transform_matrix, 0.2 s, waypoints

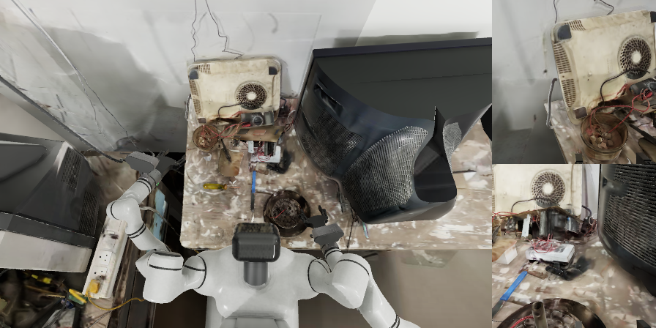R 235 -220 107, 80 20 -56, 23 -97 -2, 66. L 417 312 218, 76 -26 -59, -34 -94 -2, 66. Camera 4 19 1293, 33 2 -94, 2 -100 -1
right matrix: 0.553 0.226 0.802 0.235 0.115 -0.974 0.195 -0.220 0.825 -0.016 -0.565 0.107; gripper: 0.066
left matrix: 0.553 -0.342 0.760 0.417 -0.217 -0.940 -0.265 0.312 0.805 -0.018 -0.593 0.218; gripper: 0.066

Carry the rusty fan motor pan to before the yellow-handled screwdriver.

right matrix: 0.512 0.360 0.780 0.227 0.199 -0.933 0.300 -0.223 0.835 0.002 -0.550 0.103
left matrix: 0.519 -0.507 0.688 0.403 -0.337 -0.861 -0.380 0.274 0.786 -0.035 -0.618 0.201
